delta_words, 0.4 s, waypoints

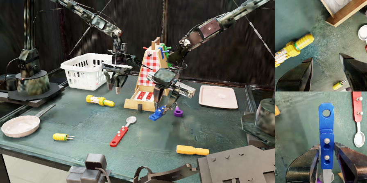R 76 338 646, -32 94 -14, -85 -22 47, 22. L -92 345 819, -3 98 -21, 64 -14 -76, 43. Camera 432, 0 40 92, 100 0 0

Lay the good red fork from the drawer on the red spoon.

R right 54 up 7 away 22 tipnear 6 cw 10 tipleft 8 close 22 L right 1 near 3 tipnear 1 cw 39 tipright 8 close 1
